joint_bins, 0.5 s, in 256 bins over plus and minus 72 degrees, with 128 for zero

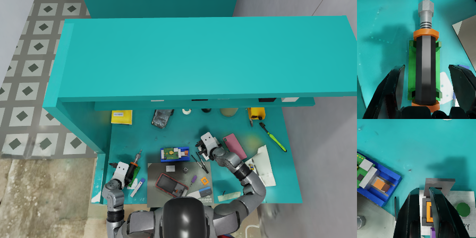R joints -43 -53 34 -9 73 54 -14, 333 -111 116, 56 36 -74, 54 -84 1, 10. L joints 9 33 21 -33 7 63 -56, 213 245 80, 55 -23 -80, -41 -91 -2, 47. Camera 9 27 1188, 39 -2 -92, -3 -100 1

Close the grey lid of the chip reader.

104 143 140 165 116 133 143 14 128 128 128 128 128 128 128 149
